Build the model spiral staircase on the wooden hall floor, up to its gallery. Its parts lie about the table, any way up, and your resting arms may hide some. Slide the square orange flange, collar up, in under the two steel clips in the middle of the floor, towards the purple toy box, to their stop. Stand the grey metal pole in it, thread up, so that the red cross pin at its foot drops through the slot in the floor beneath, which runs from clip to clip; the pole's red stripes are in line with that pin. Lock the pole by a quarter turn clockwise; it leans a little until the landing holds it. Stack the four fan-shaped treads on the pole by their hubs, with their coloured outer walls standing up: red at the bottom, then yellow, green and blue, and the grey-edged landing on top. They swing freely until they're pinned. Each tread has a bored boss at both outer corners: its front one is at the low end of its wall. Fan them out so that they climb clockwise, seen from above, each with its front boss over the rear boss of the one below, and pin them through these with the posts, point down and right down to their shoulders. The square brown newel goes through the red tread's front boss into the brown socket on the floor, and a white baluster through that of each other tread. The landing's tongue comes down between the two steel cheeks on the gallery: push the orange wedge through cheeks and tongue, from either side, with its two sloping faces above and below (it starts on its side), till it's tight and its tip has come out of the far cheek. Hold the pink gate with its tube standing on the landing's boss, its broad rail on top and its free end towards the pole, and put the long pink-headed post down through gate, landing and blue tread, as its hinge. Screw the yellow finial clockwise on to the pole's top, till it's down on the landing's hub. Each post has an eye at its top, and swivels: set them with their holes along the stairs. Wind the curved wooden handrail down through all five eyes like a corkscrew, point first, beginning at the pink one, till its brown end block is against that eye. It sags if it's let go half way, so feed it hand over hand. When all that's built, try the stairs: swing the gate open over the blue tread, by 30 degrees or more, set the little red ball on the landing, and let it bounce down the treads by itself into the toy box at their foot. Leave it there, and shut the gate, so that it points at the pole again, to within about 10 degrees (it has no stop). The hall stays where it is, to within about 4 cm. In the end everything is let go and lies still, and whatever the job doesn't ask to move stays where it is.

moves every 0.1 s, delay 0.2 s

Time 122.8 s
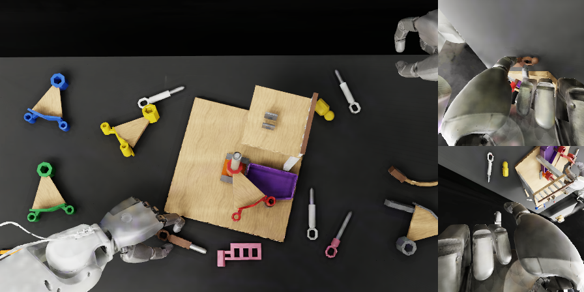C578 R571694331474597502491500400018e610629232 L470754256550585483535498594023e387663209

L501502499
L501502499
L502503500
L501502500
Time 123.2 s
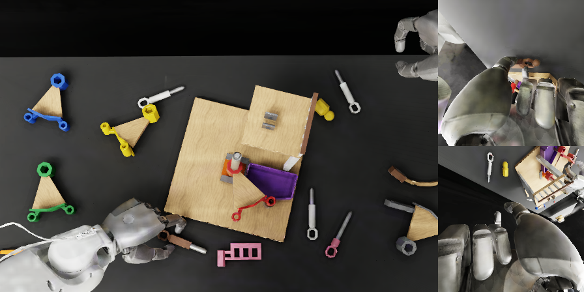C578 R571694331474597502491500400018e610629232 L470754256550585483535498594023e388664210

L500501500
L500501500
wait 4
L500500499500500500478
L500500499500500500478
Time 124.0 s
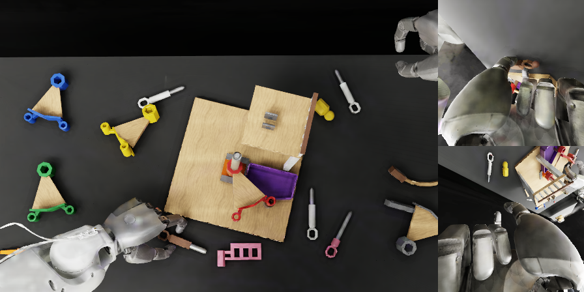C578 R571694331474597502491500400018e610629232 L470755256550585483535498594023e388665210

L500500500500500500490
L500500500500500500490
L500500500500500500490
hold
